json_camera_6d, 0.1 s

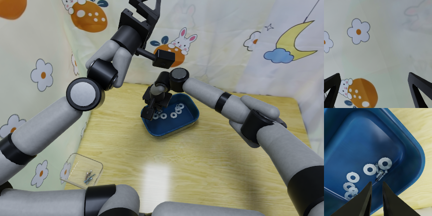R -19 1 858, -1 54 84, -92 -33 20, 14. L -27 -228 479, 46 -79 40, -32 27 91, 89. Camera 830, 0 -54 -84
{"right": {"position": [-0.019, 0.001, 0.858], "rotation": [-0.385, 0.775, -0.501, -0.923, -0.331, 0.198], "gripper": 0.014}, "left": {"position": [-0.027, -0.228, 0.479], "rotation": [0.826, 0.550, 0.127, -0.322, 0.274, 0.906], "gripper": 0.089}}

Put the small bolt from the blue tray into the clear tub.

{"right": {"position": [-0.017, 0.000, 0.871], "rotation": [-0.376, 0.781, -0.498, -0.926, -0.326, 0.188], "gripper": 0.014}, "left": {"position": [-0.027, -0.228, 0.479], "rotation": [0.826, 0.550, 0.127, -0.322, 0.274, 0.906], "gripper": 0.089}}
